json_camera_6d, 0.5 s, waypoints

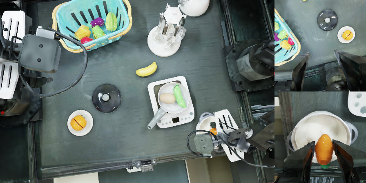R 278 144 628, -4 15 99, -25 -96 13, 32. L -201 -57 401, 25 10 96, -11 99 -7, 48. Camera 712, 0 -14 -99
{"right": {"position": [0.278, 0.144, 0.628], "rotation": [-0.967, 0.242, -0.073, -0.250, -0.959, 0.133], "gripper": 0.032}, "left": {"position": [-0.201, -0.057, 0.401], "rotation": [0.962, 0.085, -0.260, -0.107, 0.991, -0.074], "gripper": 0.048}}

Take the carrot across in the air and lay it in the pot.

{"right": {"position": [0.276, 0.146, 0.635], "rotation": [-0.965, 0.251, -0.070, -0.258, -0.960, 0.112], "gripper": 0.000}, "left": {"position": [-0.201, -0.056, 0.401], "rotation": [0.963, 0.085, -0.257, -0.108, 0.991, -0.075], "gripper": 0.048}}
